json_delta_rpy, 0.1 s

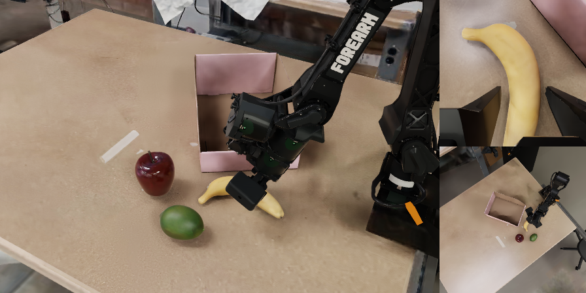R 243 84 26, 38 -3 -92, -8 -100 0, 48. Camera 9 638 607, 38 -68 -63, -87 -49 2

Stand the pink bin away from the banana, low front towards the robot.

{"arm": {"position": {"x": 4.8, "y": -5.0, "z": 17.6}, "rotation": {"roll": 0.4, "pitch": 0.8, "yaw": -3.4}}}
